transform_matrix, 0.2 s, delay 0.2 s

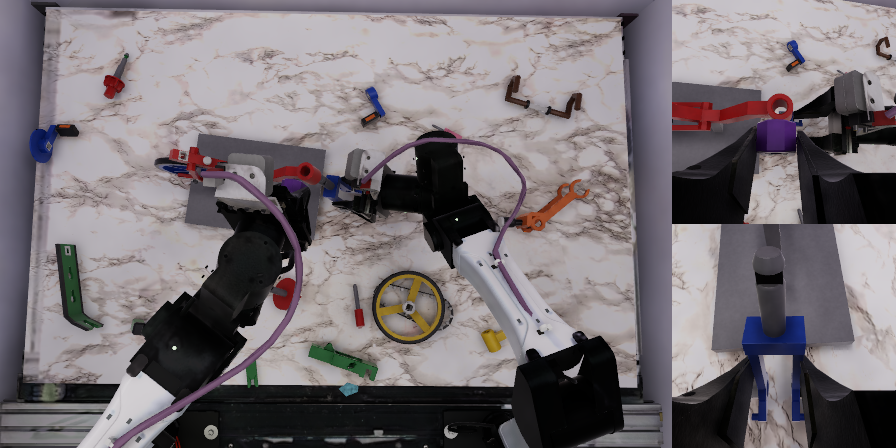R 420 -16 92, 15 92 -36, 98 -17 -3, 37. L 396 53 256, 87 -25 -43, -12 -95 30, 28. Camera 301 0 853, 8 -1 -100, 0 -100 1
right matrix: 0.087 0.984 0.153 0.420 0.349 -0.174 0.921 -0.016 0.933 -0.027 -0.359 0.092; gripper: 0.037
left matrix: 0.481 -0.122 0.868 0.396 0.204 -0.948 -0.246 0.053 0.853 0.295 -0.431 0.256; gripper: 0.028

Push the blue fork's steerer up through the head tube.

right matrix: 0.027 0.991 0.131 0.422 0.306 -0.133 0.943 -0.005 0.952 0.014 -0.307 0.111; gripper: 0.000
left matrix: 0.480 -0.122 0.869 0.396 0.205 -0.947 -0.246 0.053 0.853 0.296 -0.430 0.257; gripper: 0.000
